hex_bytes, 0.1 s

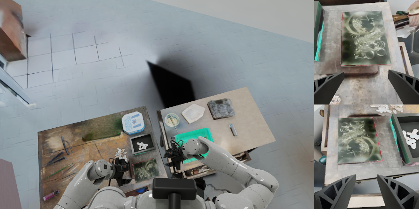R 78 1172 275, -58 81 -8, -17 -2 99, 35. L -140 1184 206, 49 87 11, 23 0 -97, 79. Camera 1241, 2 88 48, 100 -2 0

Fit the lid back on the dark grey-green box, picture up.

8517DF83F8317907ED9A8800800800800800800214
